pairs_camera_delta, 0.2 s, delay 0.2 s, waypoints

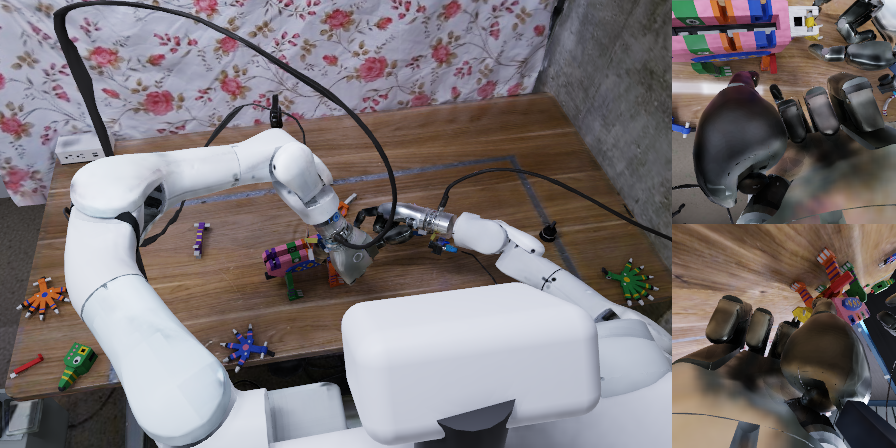R 56 36 1214, -79 57 22, 36 72 -59, 30, tips 0 -151 239, 2 -190 239, 9 -149 145, 31 -152 139, 49 -153 126. L -10 87 1122, -29 13 95, 87 45 20, 20, tips -31 156 224, -30 186 222, -17 158 128, 3 162 122, 21 171 111. Camera 1060, 0 -62 -78

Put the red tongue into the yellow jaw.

R: position x=+43 y=-26 z=-14 rotation rx=+0.1 ry=+0.1 rz=-0.1 grip=+3 thumb thumb_x=+0 thumb_y=-1 thumb_z=+0 index index_x=+0 index_y=+1 index_z=+0 | L: position x=+0 y=+0 z=+0 grip=+1 thumb thumb_x=+0 thumb_y=+0 thumb_z=+0 ring ring_x=+0 ring_y=+0 ring_z=+0
